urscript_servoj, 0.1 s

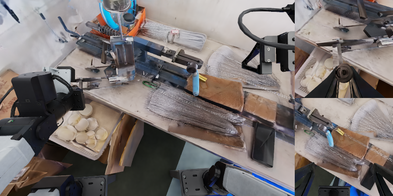R joints -21 76 99 -88 -10 -18, 254 -293 272, 47 0 -88, 0 -100 0, 97. L joints -1 61 30 -11 1 0, 312 223 72, 74 -2 -67, -2 -100 1, 20. Camera 57 5 508, 45 -6 -89, -6 -100 3
servoj([-0.3580, 1.3193, 1.7361, -1.5281, -0.1735, -0.3220]) # right
rq_move(2) # right
servoj([-0.0174, 1.0617, 0.5258, -0.1990, 0.0110, -0.0040]) # left
rq_move(204) # left

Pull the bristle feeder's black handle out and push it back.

servoj([-0.3581, 1.3193, 1.7361, -1.5287, -0.1750, -0.3235]) # right
rq_move(0) # right
servoj([-0.0434, 1.0499, 0.5259, -0.2146, -0.0401, -0.0423]) # left
rq_move(218) # left
